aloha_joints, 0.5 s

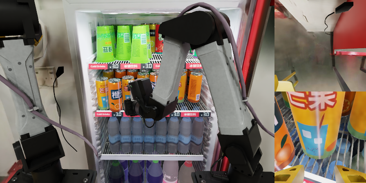R joints 47 115 36 55 27 11, 357 44 36, 89 29 -36, 31 -95 -1, 31. L joints 41 89 110 -87 17 37, 270 402 308, 48 4 -87, 3 -100 -3, 94. Camera -310 2 371, 93 3 -38, 3 -100 -1
[0.721, 1.555, 1.921, -1.526, 0.304, 0.637, 1.00, 0.816, 2.004, 0.634, 0.963, 0.465, 0.191, 0.33]

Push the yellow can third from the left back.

[0.721, 1.555, 1.921, -1.526, 0.304, 0.637, 1.00, 0.811, 2.032, 0.670, 0.952, 0.473, 0.189, 0.34]
